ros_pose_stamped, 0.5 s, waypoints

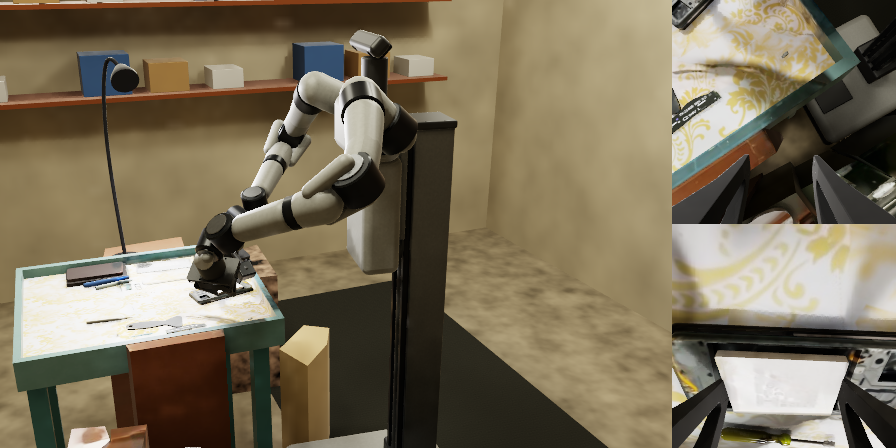R 377 -169 26, 7 -16 -98, 91 41 0, 68. L 404 116 140, -27 -49 -83, -87 49 0, 40. Base. Camera 511 1542 812, -23 -91 -34, -97 25 0
right_pose: {position: {x: 0.3768, y: -0.1686, z: 0.0262}, orientation: {x: 0.543, y: 0.835, z: -0.048, w: 0.074}}
right_gripper: {position: 0.0676}
left_pose: {position: {x: 0.4039, y: 0.1157, z: 0.1401}, orientation: {x: 0.482, y: -0.825, z: 0.151, w: 0.254}}
left_gripper: {position: 0.0398}
base: {forward: 0.0000, left: 0.0000, turn_left: 0.000}

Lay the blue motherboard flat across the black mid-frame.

right_pose: {position: {x: 0.3775, y: -0.1675, z: 0.0269}, orientation: {x: 0.542, y: 0.836, z: -0.046, w: 0.074}}
right_gripper: {position: 0.0826}
left_pose: {position: {x: 0.4038, y: 0.1157, z: 0.1400}, orientation: {x: 0.483, y: -0.825, z: 0.151, w: 0.253}}
left_gripper: {position: 0.0404}
